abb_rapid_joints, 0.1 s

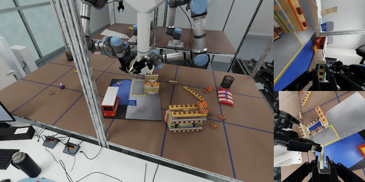R joints 37 -42 96 -103 132 -13, 410 -36 196, -26 16 -95, 92 -24 -30, 35. L joints -6 -120 -91 -160 -40 -122, 399 7 176, 82 -48 -31, 27 -16 95, 31. Camera 1442 365 842, -75 -23 -62, -29 96 0
T_ROB_R: MoveAbsJ [37.5,-42.4,96.1,-103.4,132.4,-13.0], vmax, fine, tool0;
T_ROB_R: g_MoveTo 35.2;
T_ROB_L: MoveAbsJ [-6.1,-120.0,-91.0,-159.9,-40.0,-121.8], vmax, fine, tool0;
T_ROB_L: g_MoveTo 30.6;

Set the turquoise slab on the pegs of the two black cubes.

T_ROB_R: MoveAbsJ [36.6,-43.0,95.1,-101.3,131.9,-12.1], vmax, fine, tool0;
T_ROB_R: g_MoveTo 35.5;
T_ROB_L: g_MoveTo 0.1;
